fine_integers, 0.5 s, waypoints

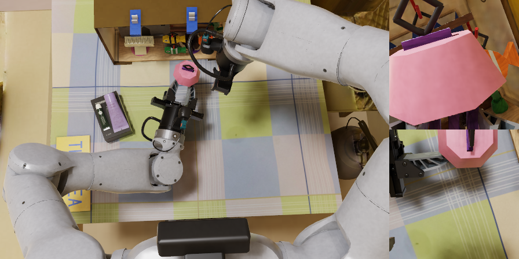R 416 -69 254, 6 15 -99, 95 -33 0, 81. L 449 22 124, 97 -25 -4, -24 -88 -41, 30. Camera 91 11 1116, 22 -1 -98, -5 -100 0
41634,-6933,25394,-24793,-17670,-2023,8127,44909,2226,12398,-20614,7198,-20928,2994

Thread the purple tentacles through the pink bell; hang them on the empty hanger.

41644,-6925,25411,-24794,-17667,-2023,8216,48245,7105,12794,-20949,5478,-20598,0
